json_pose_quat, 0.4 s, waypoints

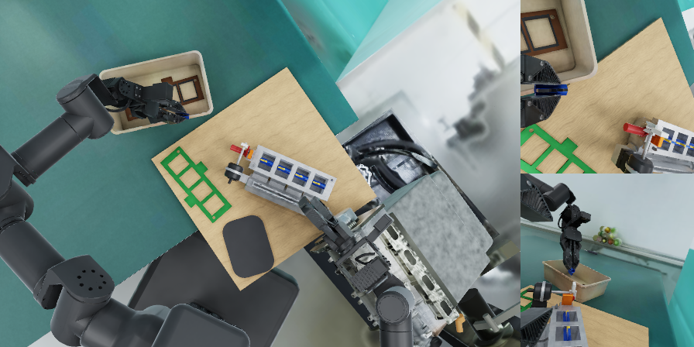R 413 -60 264, 33 92 -23, 17 -30 -94, 100. L 440 345 135, 17 -53 -83, -88 -45 11, 15. Camera 356 33 1532, 4 3 -100, 50 -87 0
{"right": {"position": [0.413, -0.060, 0.264], "rotation": [0.592, -0.784, 0.032, -0.185], "gripper": 0.100}, "left": {"position": [0.440, 0.345, 0.135], "rotation": [0.194, 0.824, -0.485, 0.220], "gripper": 0.015}}

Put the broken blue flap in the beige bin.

{"left": {"position": [0.489, 0.384, 0.126], "rotation": [0.150, 0.831, -0.481, 0.235], "gripper": 0.008}}
